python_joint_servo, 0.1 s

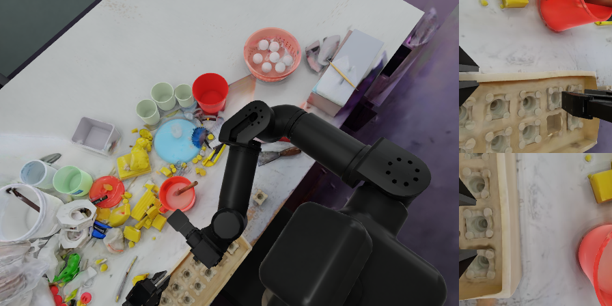R joints -78 -5 110 -116 -162 -30 -76, 226 107 110, 1 1 -100, -8 -100 -1, 48. L joints 23 60 1 -112 5 2 -69, 276 269 86, -5 -64 -77, -100 7 0, 10. Camera 185 52 1071, 18 -23 -96, -78 -62 0
right.servo_j([-1.366, -0.094, 1.921, -2.032, -2.819, -0.531, -1.333])
right.gripper.move(0.048)
left.servo_j([0.395, 1.055, 0.016, -1.953, 0.095, 0.041, -1.211])
left.gripper.move(0.010)

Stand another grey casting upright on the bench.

right.servo_j([-1.336, -0.063, 1.947, -1.971, -2.811, -0.511, -1.306])
right.gripper.move(0.049)
left.gripper.move(0.000)
